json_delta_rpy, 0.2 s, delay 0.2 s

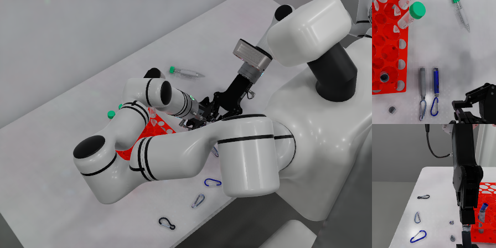R 290 -38 101, 0 82 -58, 100 0 0, 14. L 291 -9 139, 4 -59 -81, -1 -81 59, 3. Camera -217 565 1118, 43 -42 -80, -70 -72 0

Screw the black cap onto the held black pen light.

{"right": {"position": {"x": 0.7, "y": -0.4, "z": -1.2}, "grip": 0.00}, "left": {"position": {"x": 0.2, "y": -3.0, "z": -4.5}, "rotation": {"roll": 0.1, "pitch": -0.4, "yaw": -0.5}, "grip": 0.00}}
